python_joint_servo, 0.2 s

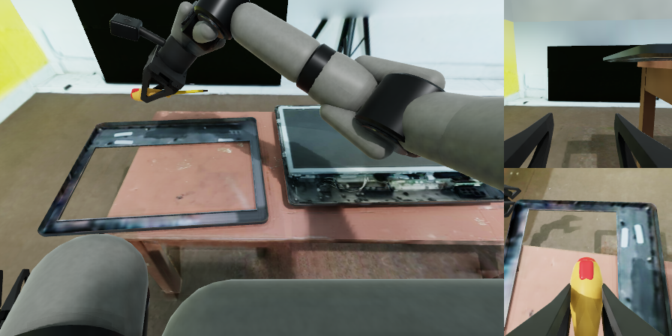R joints -57 -12 -42 -75 6 49 -62, 521 272 202, -8 70 -70, 99 10 -2, 23. L joints 31 19 52 -66 63 -39 -82, 246 560 -56, 95 4 32, 5 -100 -1, 51. Torso joints 258. Base. Camera 63 61 482, 67 -1 -74, 0 -100 1
right.servo_j([-0.999, -0.208, -0.726, -1.304, 0.098, 0.864, -1.087])
right.gripper.move(0.023)
left.servo_j([0.546, 0.336, 0.905, -1.150, 1.102, -0.683, -1.431])
left.gripper.move(0.051)
torso.move(0.258)
base.move(0.000, 0.000, 0.000)

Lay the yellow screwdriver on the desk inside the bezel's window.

right.servo_j([-0.955, -0.202, -0.750, -1.304, 0.087, 0.833, -1.062])
right.gripper.move(0.000)
left.gripper.move(0.052)
